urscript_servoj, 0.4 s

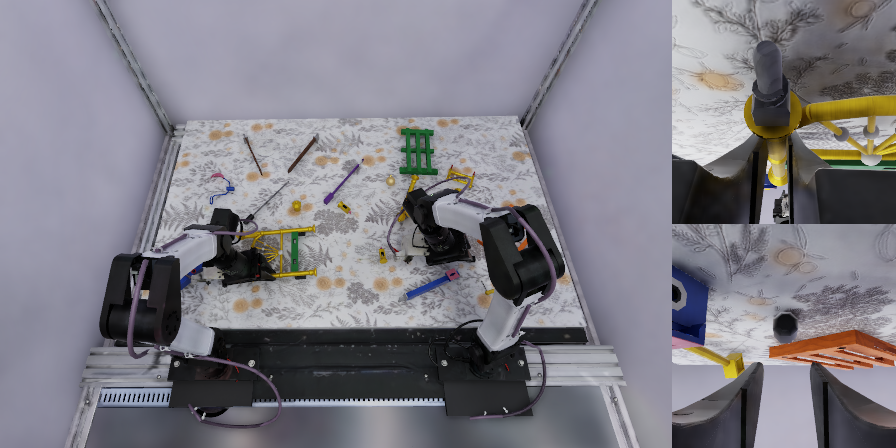R joints 22 103 59 -57 25 -66, 265 -303 43, 2 -45 -89, 100 2 1, 31. L joints -6 84 37 -40 19 -100, 215 200 19, 3 -32 -95, 100 6 1, 12. Camera -180 10 949, 51 2 -86, 0 -100 -2
servoj([0.3919, 1.7940, 1.0345, -0.9925, 0.4341, -1.1522]) # right
rq_move(163) # right
servoj([-0.1054, 1.4660, 0.6500, -0.6956, 0.3242, -1.7368]) # left
rq_move(220) # left

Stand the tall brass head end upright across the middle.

rq_move(161) # right
servoj([-0.1317, 1.3891, 0.7323, -0.8655, 0.2876, -1.7221]) # left
rq_move(255) # left
